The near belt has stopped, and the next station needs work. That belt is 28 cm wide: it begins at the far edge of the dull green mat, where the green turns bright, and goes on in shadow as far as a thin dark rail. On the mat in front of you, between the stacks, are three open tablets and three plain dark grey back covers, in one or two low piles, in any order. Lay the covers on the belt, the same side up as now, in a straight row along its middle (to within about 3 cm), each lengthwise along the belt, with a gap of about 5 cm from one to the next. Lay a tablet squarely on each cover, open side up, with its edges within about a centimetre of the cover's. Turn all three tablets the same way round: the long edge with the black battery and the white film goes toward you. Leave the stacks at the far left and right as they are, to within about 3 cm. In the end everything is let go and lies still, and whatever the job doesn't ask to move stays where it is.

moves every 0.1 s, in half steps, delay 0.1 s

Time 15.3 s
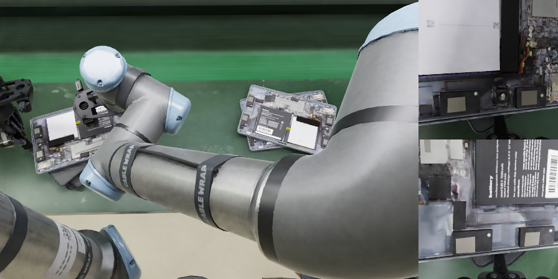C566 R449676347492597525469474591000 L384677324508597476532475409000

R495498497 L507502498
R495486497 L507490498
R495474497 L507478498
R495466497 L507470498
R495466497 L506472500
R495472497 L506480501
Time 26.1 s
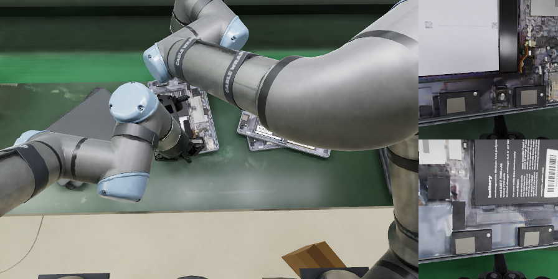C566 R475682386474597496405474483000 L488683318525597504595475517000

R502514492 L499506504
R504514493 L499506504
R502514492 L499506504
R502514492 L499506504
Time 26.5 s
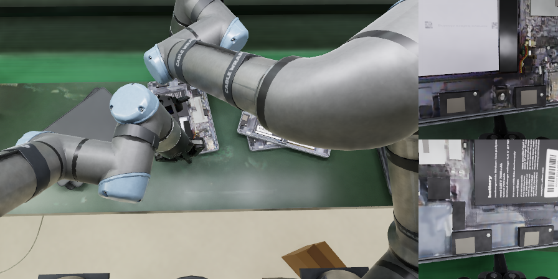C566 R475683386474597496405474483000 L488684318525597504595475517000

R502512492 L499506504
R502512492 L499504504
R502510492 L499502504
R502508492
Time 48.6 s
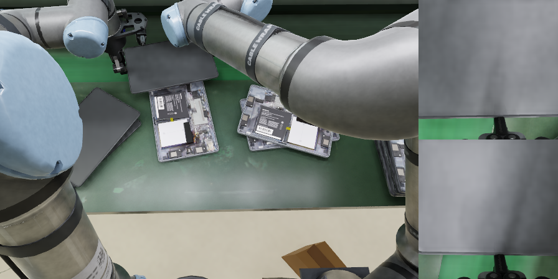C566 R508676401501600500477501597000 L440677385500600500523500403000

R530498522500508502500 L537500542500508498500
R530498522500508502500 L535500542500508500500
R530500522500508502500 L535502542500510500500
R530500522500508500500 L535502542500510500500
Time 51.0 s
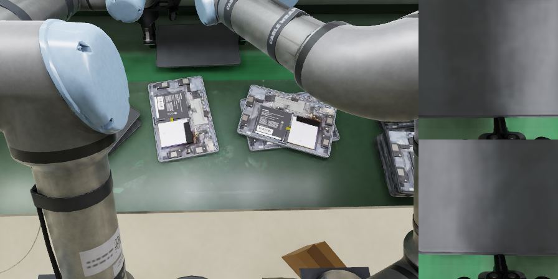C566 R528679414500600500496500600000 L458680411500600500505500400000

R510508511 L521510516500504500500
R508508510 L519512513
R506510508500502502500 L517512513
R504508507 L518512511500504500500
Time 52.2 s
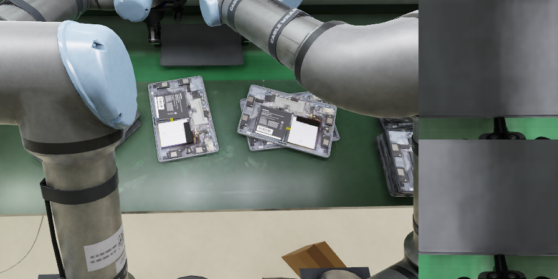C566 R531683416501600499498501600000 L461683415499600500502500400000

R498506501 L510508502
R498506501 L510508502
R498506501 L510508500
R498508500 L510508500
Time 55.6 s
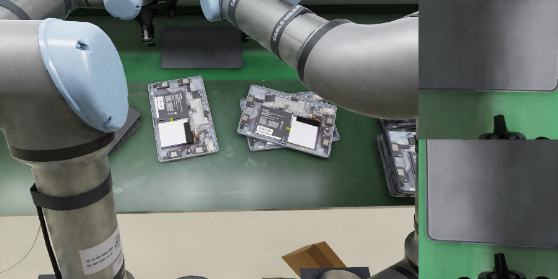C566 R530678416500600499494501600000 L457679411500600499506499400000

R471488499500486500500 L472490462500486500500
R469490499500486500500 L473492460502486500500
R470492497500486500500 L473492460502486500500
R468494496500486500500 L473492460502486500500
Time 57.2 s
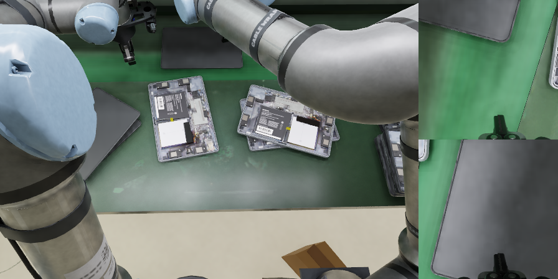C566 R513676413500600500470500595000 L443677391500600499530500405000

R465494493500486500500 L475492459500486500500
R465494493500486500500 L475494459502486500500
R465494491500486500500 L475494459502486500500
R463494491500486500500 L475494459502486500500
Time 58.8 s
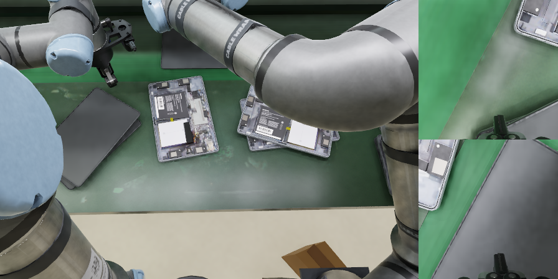C566 R495675408500600499449501586000 L432676370500600500551500414000

R460500486500488500500 L478496457500488500500
R460500486500488500500 L478496457500488500500
R461500484500486500500 L478496457502486500500
R461498484500486500500 L476498457502486500500
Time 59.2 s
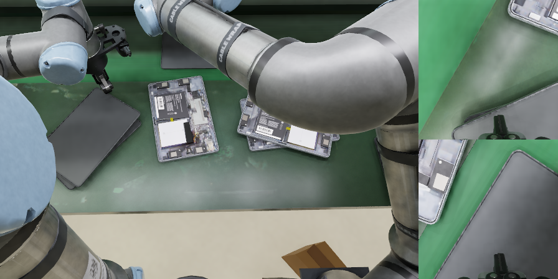C566 R491675406500600499446501584000 L429676366500600499555500416000

R461498484500486500500 L478498457502486500500
R461498484500488500500 L478498457500488500500
R461498482500488500500 L478498457500488500500
R461498482500488500500 L478498457500488500500
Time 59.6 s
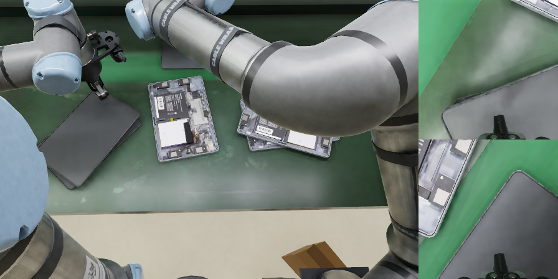C566 R485675404500600499441501580000 L426676360500600500560500420000

R461498482500488500500 L478498457500488500500
R459500482502488500500 L478498457500488500500
R460500480502488500500 L478498457500488500500
R460500480502488500500 L478498457500488500500
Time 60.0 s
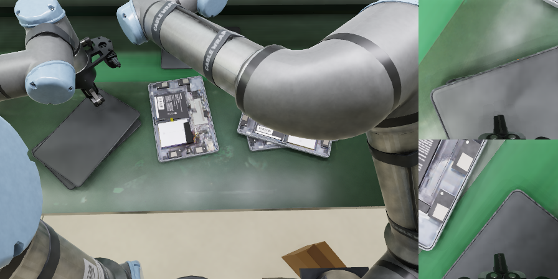C566 R480675401500600500437500577000 L424676355500600499563500423000

R462500480500488500500 L478498457502488500500
R462498478500488500500 L478498457502488500500
R460498478500488500500 L478498455502488500500
R460498478500488500500 L478498455500488500500
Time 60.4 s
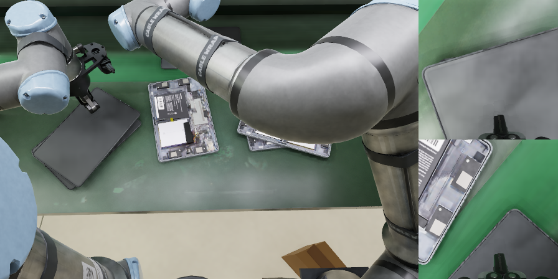C566 R475675399500600500433500574000 L421676349500600500567500426000

R460498478500488500500 L478498455500490500500
R460498478500490500500 L478498457500490500500
R461498476500490500500 L478498457500490500500
R461498476500490500500 L478498457500490500500
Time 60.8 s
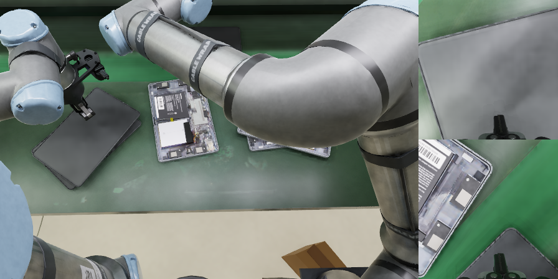C566 R470675396500600500430500571000 L418676344500600499570500429000

R461498476500490500500 L478498457500490500500
R461498476500490500500 L478498457500490500500
R461498474500490500500 L478498455502490500500
R461498474500490500500 L478498455502490500500
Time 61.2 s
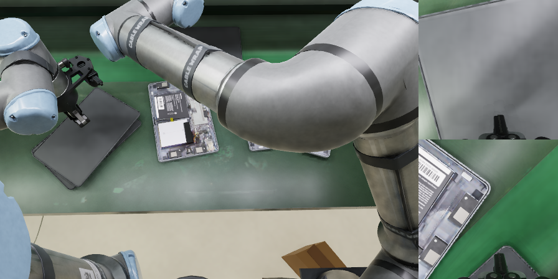C566 R466675393500600500427500568000 L416676339500600499573500432000

R461498474500490500500 L478498457502490500500
R461498474500490500500 L478498457500490500500
R462498472500490500500 L478498457500490500500
R462498472500490500500 L478498457500490500500
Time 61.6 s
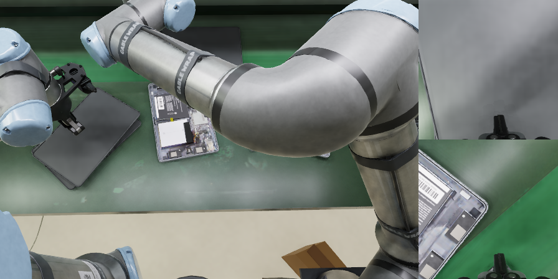C566 R461675389500600500424500565000 L413675334500600500576500435000

R462498472500492500500 L478498455500492500500
R462498470500492500500 L478498455500492500500
R464498470500492500500 L478498455500492500500
R464498470500492500500 L478498455500492500500
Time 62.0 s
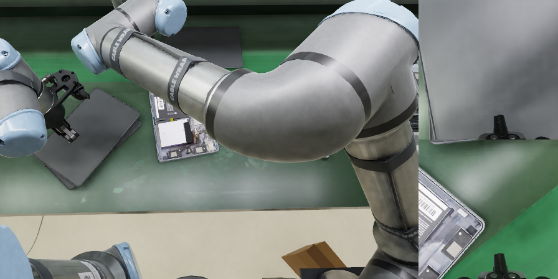C566 R456675386500600500422500562000 L410675328500600500578500438000

R464498470500492500500 L478500457500492500500
R465498468500492500500 L478500457500494500500
R465498468500494500500 L478500457500494500500
R465498467500494500500 L478500457500494500500
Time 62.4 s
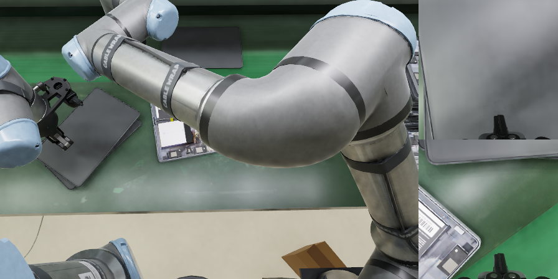C566 R452675382501600500420501560000 L408675323500600500580500440000

R467498467500494500500 L478498457500494500500
R467496467 L478498457
R469496467500494502500 L478498457500494500500
R470494470 L479500460
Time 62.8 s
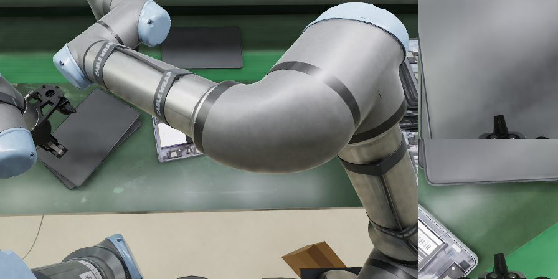C566 R447675378501600499419501558000 L405675318500600500582500442000

R472494470 L481500462
R476494473502496500500 L482500467
R477496476 L484500471500496500500
R481496479 L486500474
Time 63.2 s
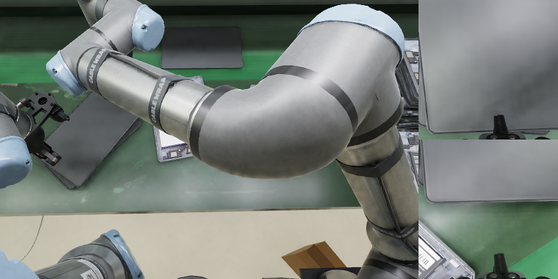C566 R444675374500600499418501557000 L403675314500600500582500443000

R482496481 L487502476
R484496483 L487502478
R485496484 L489502479
R489496487500498500500 L490502481
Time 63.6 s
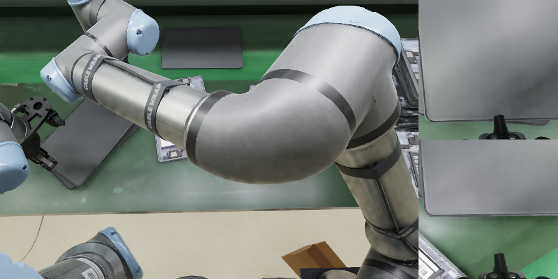C566 R442676372501600500417501556000 L401676311500600500583500444000

R491496487 L492502484
R490496489 L491502485
R492496490 L493502488
R492496490 L493500488
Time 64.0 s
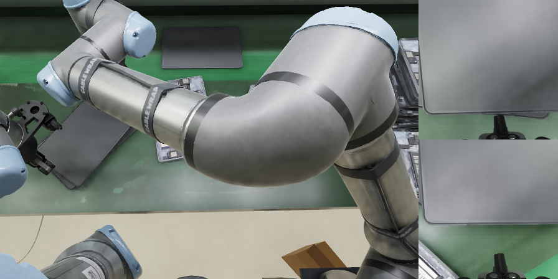C566 R440676370501600500417501556000 L400676309500600500583500444000

R496496493 L494500490
R497498495 L496502493
R497500495 L496502493
R497500495 L498504493
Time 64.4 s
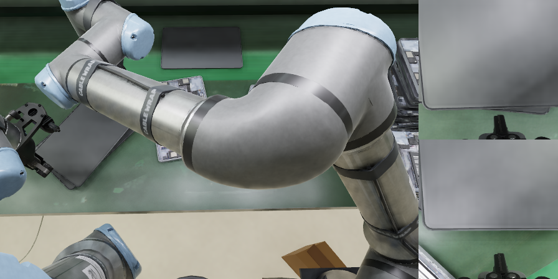C566 R440676369501600500417501555000 L399676308500600500583500444000

R497500495 L497504495
R497502495 L497504495
R497502497 L497504495
R497502497 L497506495
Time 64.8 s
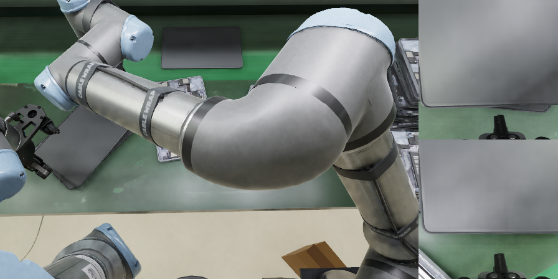C566 R439676368501600500417501555000 L399677307500600500583500444000

R499502498 L497506495
R499502498 L497506495
R499504496 L497506495500498500500
R499504496 L497506495
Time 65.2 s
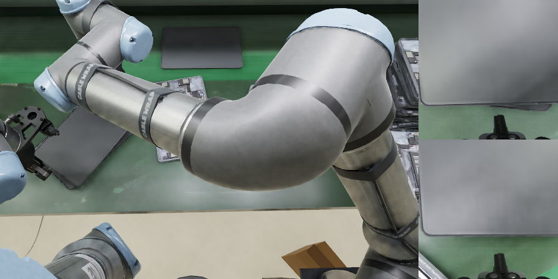C566 R439677368501600500417501555000 L399677307500600500583500444000

R499504496 L497504497
L497502497
hold
hold
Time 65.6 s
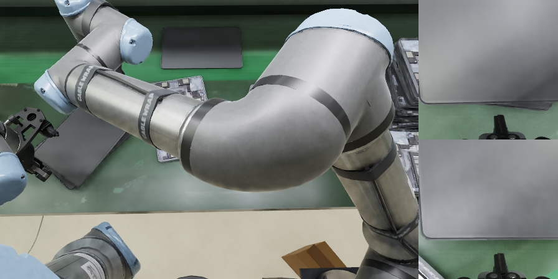C566 R438677367501600500417501555000 L398678306500600500584500445000

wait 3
R500506502 L500510498
R498514500500498502500 L502518499
R498522500 L503524497
R499526498 L503528497
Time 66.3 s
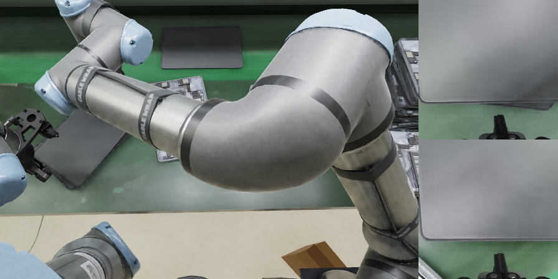C566 R438678367500600500417500555000 L398679306500600500584500445000

R499526498 L503524497
R500522500 L500518498
R500516500 L500514498
R500514498 L500512500
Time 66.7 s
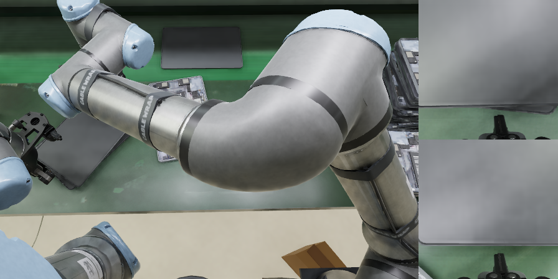C566 R438680367500600500416500555000 L398682306500600500584500445000

R499514498 L501512502
R499512496 L503508503
R497510495 L503506505
R497508495 L505504505
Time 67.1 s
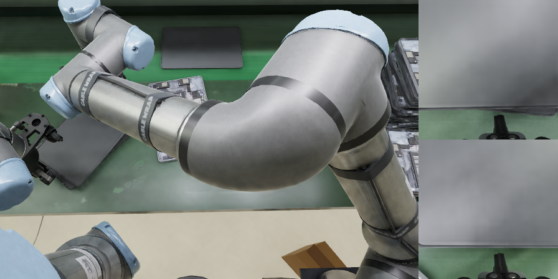C566 R438681367500600500416500555000 L398683306500600500584500445000

R496508493 L505502505
R496506493 L504500507
R496506493 L504500507
R494506492 L502500507
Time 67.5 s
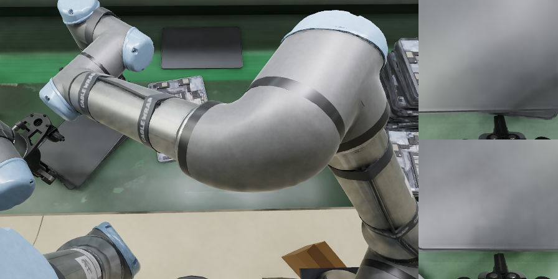C566 R437682366500600500416500555000 L399683306500600500584500445000

R494504490 L502500509
R494504492 L500498506
R495504495 L500498506
R497502495 L501498504
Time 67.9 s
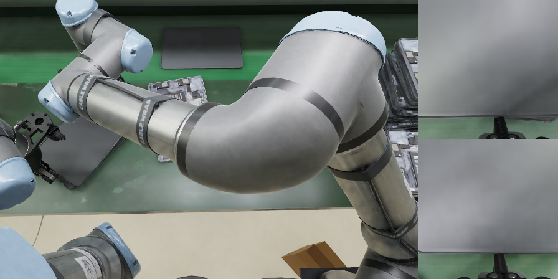C566 R437682365500600500416500555000 L399683307500600499584500445000

R497502495 L501498504
R497504495 L501498504
R497492497 L501486504
R497480497 L501474504
R497470495 L501466504
R497472497 L501470504
R496474499 L501478504
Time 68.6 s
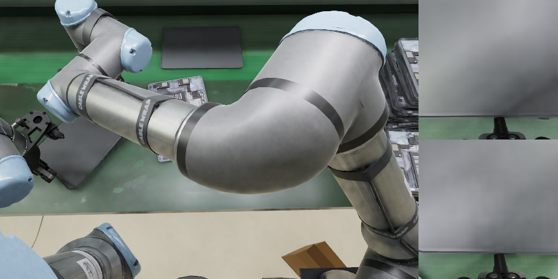C566 R437680365500600500416500555000 L399681307500600499584500445000

R496484499 L501486504
R497488497 L501492504
R497492497 L501496504
R496492499 L501496504
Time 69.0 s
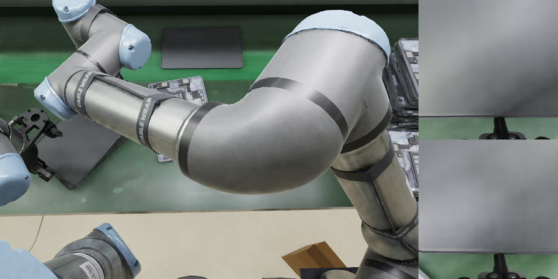C566 R437679365500600500416500555000 L399679307500600499584500445000

R496494499 L501498504
R497496497 L501498504
R496496499 L501498504
R496496499 L501498504
R496496499 L501498504
R496496499 L501498504
R496496499 L501498504
R496496499 L501498504
R496496499 L501498504
R503498503500504500500 L500498516502504499500
R512500509500508500500 L501500529502508499500
R516500512500510500500 L500500533502510499500
R520500519500512500500 L499500543502512499500
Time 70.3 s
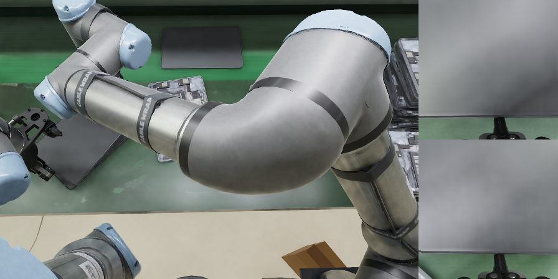C566 R438679366500600500417500556000 L399679308500600499583500444000

R519500521500512500500 L499498547502512500500
R519498523500512500500 L498498551502514500500
R518498525500512500500 L499498553502514500500
R518498527500512502500 L497498553500514500500
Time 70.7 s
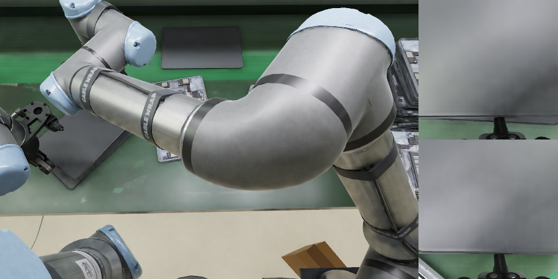C566 R441679369501600500420501561000 L399680313500600500580500440000

R518498527500514502500 L497498555500514500500
R518500527500514502500 L497498555500514498500
R516500527500514502500 L497500555502514499500
R516500527500514500500 L497500555502514499500
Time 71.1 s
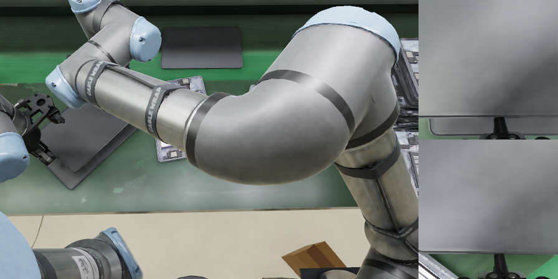C566 R443679372500600500424500565000 L398679319500600499576500435000

R516500527500514500500 L499500555502514499500
R516500527500514500500 L499500555502514500500
R514500526500512500500 L499498555500514500500
R514500526500512500500 L499498555500514500500
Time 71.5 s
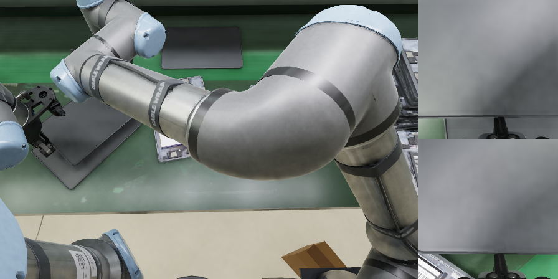C566 R445679375500600500428500569000 L397680324500600500573500432000

R512500526500512500500 L497498555500514500500
R513500524498512500500 L497500553500514498500
R513500524498512501500 L497500553500514498500
R513500524498514501500 L499500553502514499500
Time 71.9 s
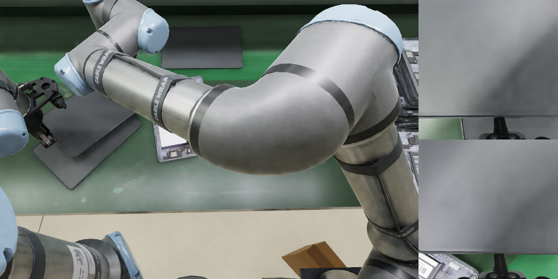C566 R447679378501600500432500573000 L397680331500600499569500427000

R513500524500514502500 L499500553502514499500
R511500523500514500500 L499500553502514500500
R511500523500514500500 L499500555502514500500
R510500525500512500500 L499500555500514500500
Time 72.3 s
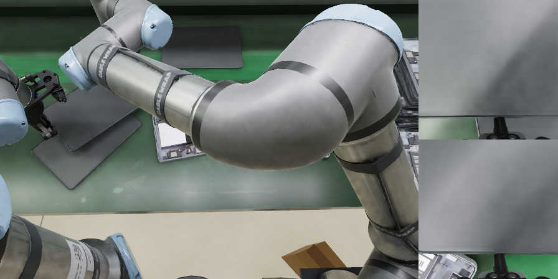C566 R449679381500600500436500577000 L396680336500600500564500424000

R509500523500512500500 L497498555500514500500
R508500525500512500500 L497498555500514498500
R509498523500512502500 L499498553500514498500
R507498522500512502500 L499500553500514498500
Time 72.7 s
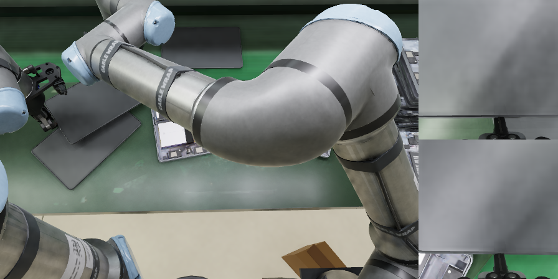C566 R451679384501600500440500580000 L395680342499600499560500420000

R509498523500512502500 L499500553500512498500
R507500522500512502500 L499500553500512498500
R507500522498512500500 L499500553500512498500
R507500522498514500500 L499500553500514498500
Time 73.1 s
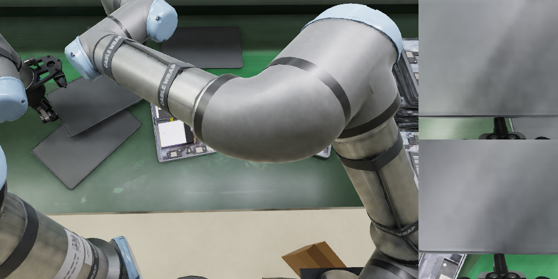C566 R452679387500600500444500583000 L394680347500600499557500418000

R505500522498514500500 L499500553500514498500
R505500522500514500500 L499500553502514500500
R505500522500512502500 L499500553502514500500
R505500522500512502500 L499500553502514500500
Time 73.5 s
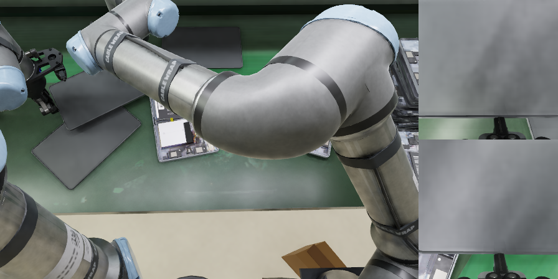C566 R453679389501600500449500586000 L393680353500600499552500415000

R503500521500512502500 L499500553500514498500
R503498521500512500500 L499500553500514498500
R503498521500512500500 L499500551500512498500
R503498521500512500500 L499500553500512498500
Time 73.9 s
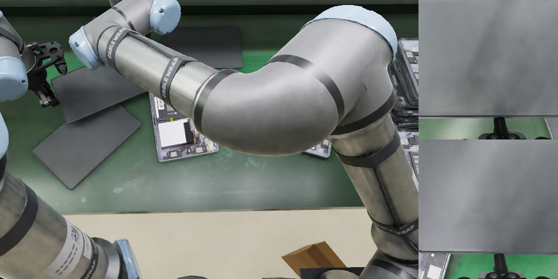C566 R454679392500600500454500589000 L392680360499600500547500412000

R503500521500512500500 L501502554500512498500
R503500521500512502500 L499502553500514498500
R501500521500512502500 L501502554500514498500
R500500523500512502500 L501500552500514498500
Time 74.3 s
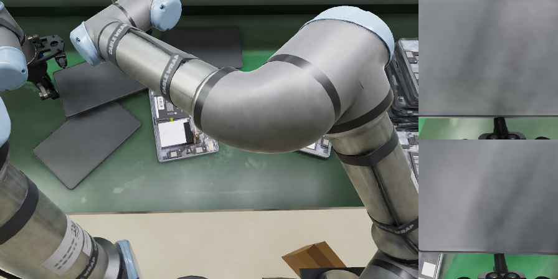C566 R455679395501600500458500591000 L391680366500600500542500409000

R499500520500512502500 L499500551500514500500
R499498520500512500500 L499500551500512500500
R499498520500512500500 L499500551500512500500
R499498520500512500500 L499502551500512500500
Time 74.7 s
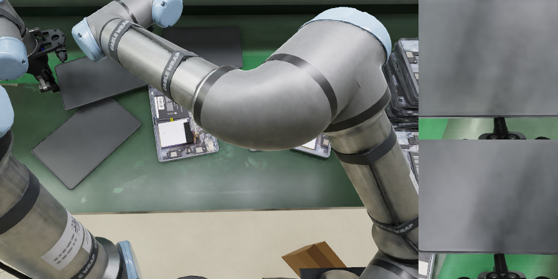C566 R455679397500600500462500593000 L391680371499600500538500408000

R499500520500512500500 L501502554500514498500
R499500522500512502500 L501502554500514498500
R497500520500512502500 L499502551500514498500
R497500522500512502500 L501502552500514498500
